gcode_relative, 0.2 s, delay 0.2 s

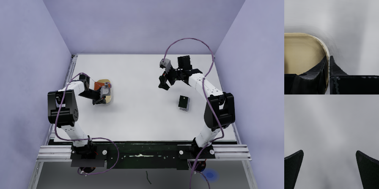R 404 -123 150, 37 70 -61, 88 -48 -2, 85. L 313 248 39, 10 -68 -73, -99 -14 -1, 3. Camera -164 13 953, 50 -1 -86, 0 -100 1

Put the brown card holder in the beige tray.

T1 G91 G1 X0.4 Y0.0 Z0.7 A0.0 B0.0 C0.0 S86.2
T2 G91 G1 X-3.9 Y-1.9 Z-13.0 A0.1 B0.7 C-0.2 S0.0
